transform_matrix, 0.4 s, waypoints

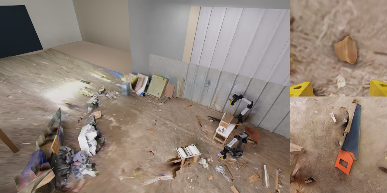R 275 -314 305, 46 -1 -89, -2 -100 0, 94. L 321 682 -177, 7 10 -99, 67 -74 -3, 52. Camera 1019 2453 2089, 32 -75 -58, -92 -39 0
right matrix: 0.887 -0.016 0.461 0.275 -0.013 -1.000 -0.008 -0.314 0.461 0.001 -0.888 0.305; gripper: 0.094
left matrix: 0.739 0.670 0.072 0.321 0.663 -0.742 0.099 0.682 0.120 -0.026 -0.992 -0.177; gripper: 0.052

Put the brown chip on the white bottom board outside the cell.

right matrix: 0.887 -0.016 0.461 0.274 -0.013 -1.000 -0.008 -0.314 0.461 0.001 -0.887 0.305
left matrix: 0.745 0.662 0.079 0.320 0.658 -0.749 0.072 0.674 0.107 -0.002 -0.994 -0.198; gripper: 0.053
